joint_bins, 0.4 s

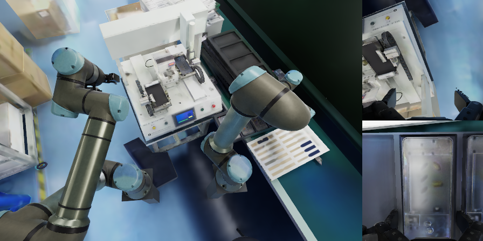R joints 35 -79 122 -135 -87 -68, 395 -555 66, 5 1 -100, -25 97 0, 88. L joints 73 -127 113 -103 -82 -15, 371 319 427, 47 2 -88, -1 100 1, 88. Camera -192 24 1097, 46 -3 -89, -7 -100 0

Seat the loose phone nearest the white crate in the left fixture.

128 126 126 133 127 134 255 128 128 128 128 128 128 255
